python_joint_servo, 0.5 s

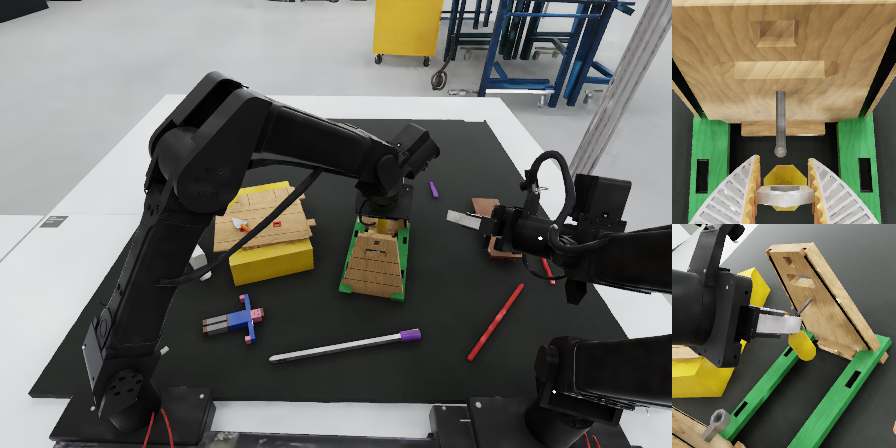R joints -14 60 16 15 -57 5, 278 -211 168, 67 69 -26, 52 -70 -49, 89. L joints -51 124 95 -29 -24 -35, 387 -81 96, 61 -10 -79, -17 -99 0, 19. Camera -208 -4 563, 76 3 -65, 4 -100 0
right.servo_j([-0.243, 1.047, 0.284, 0.255, -1.003, 0.090])
right.gripper.move(0.089)
left.servo_j([-0.894, 2.172, 1.655, -0.508, -0.426, -0.604])
left.gripper.move(0.019)

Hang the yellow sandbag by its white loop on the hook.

right.servo_j([-0.243, 1.047, 0.284, 0.255, -1.001, 0.090])
right.gripper.move(0.090)
left.servo_j([-0.884, 2.190, 1.684, -0.516, -0.418, -0.594])
left.gripper.move(0.000)
